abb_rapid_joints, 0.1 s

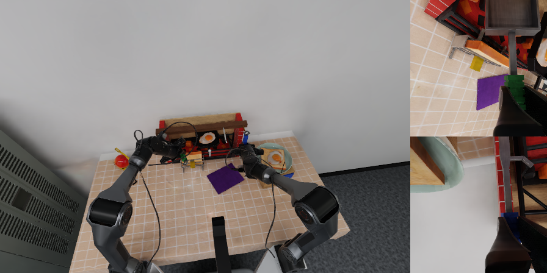R joints 26 93 -55 -85 32 -74, 434 -204 197, 85 -13 -51, 16 99 2, 18. L joints -16 103 -88 -25 51 -35, 417 95 205, 37 -46 -81, 36 -73 58, 18. Camera -121 14 939, 65 -4 -76, -10 -99 -3
T_ROB_R: MoveAbsJ [25.8,93.0,-55.0,-85.0,32.0,-74.3], vmax, fine, tool0;
T_ROB_R: g_MoveTo 18.0;
T_ROB_L: MoveAbsJ [-16.4,103.0,-87.9,-24.9,51.2,-35.3], vmax, fine, tool0;
T_ROB_L: g_MoveTo 18.0;

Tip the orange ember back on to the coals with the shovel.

T_ROB_R: g_MoveTo 0.0;
T_ROB_L: MoveAbsJ [-11.3,102.3,-86.1,-41.2,52.5,-30.0], vmax, fine, tool0;
T_ROB_L: g_MoveTo 0.0;
